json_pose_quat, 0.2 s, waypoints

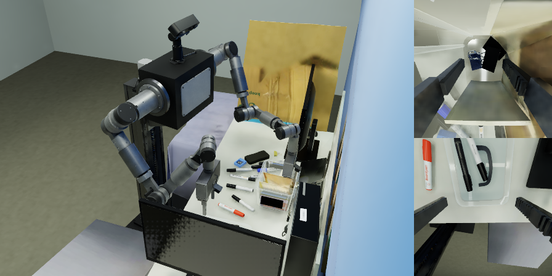R 381 -236 179, 1 0 -100, 21 -98 0, 91. L 550 209 48, 0 1 -100, 22 -98 -1, 52. Base. Camera 981 -1209 1285, -44 70 -56, 85 53 0
{"right": {"position": [0.381, -0.236, 0.179], "rotation": [0.000, 0.994, 0.106, 0.003], "gripper": 0.091}, "left": {"position": [0.550, 0.209, 0.048], "rotation": [0.004, -0.994, -0.111, 0.002], "gripper": 0.052}, "base": [0.000, 0.000, 0.000]}

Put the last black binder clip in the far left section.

{"right": {"position": [0.382, -0.236, 0.179], "rotation": [0.000, 0.995, 0.105, 0.003], "gripper": 0.092}, "left": {"rotation": [0.005, -0.994, -0.111, 0.002], "gripper": 0.047}}
